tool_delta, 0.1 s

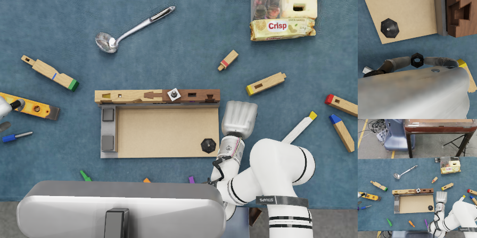R 151 1053 154, -1 100 -1, 18 1 98, 23, tips 4 98 117, -9 121 146, -17 78 93, -35 75 87, -51 83 81. L -410 923 149, 28 96 -1, 64 -18 74, 37, tips -1 88 123, 19 121 151, 18 80 75, 34 84 73, 51 87 68. Camera 1136, 0 99 15, 100 0 0

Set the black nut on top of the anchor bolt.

R518509484498500481477t500500500m500500500 L500500500500500500505t500500499i500500500m500500500l500500500
